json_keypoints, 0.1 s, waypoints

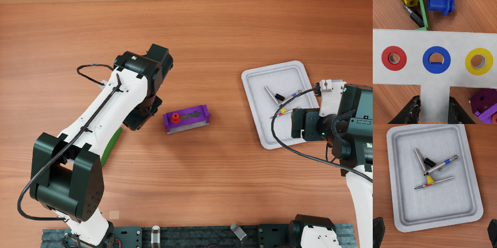R 277 -273 184, 58 1 -82, 2 -100 0, 87. L 299 159 119, -3 25 -97, 76 -62 -18, 21. Camera 17 19 892, 33 1 -95, -2 -100 -2
{"right": {"points": [207.3, -274.6, 281.6, 275.5, -220.0, 183.6, 277.6, -326.6, 183.7]}, "left": {"points": [302.3, 129.5, 235.3, 314.6, 146.4, 115.3, 282.9, 172.1, 122.9]}}

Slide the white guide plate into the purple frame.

{"right": {"points": [204.3, -273.7, 277.4, 272.0, -218.4, 179.4, 275.2, -325.0, 179.4]}, "left": {"points": [229.3, 54.7, 228.1, 250.8, 69.0, 110.5, 239.8, 85.6, 112.2]}}
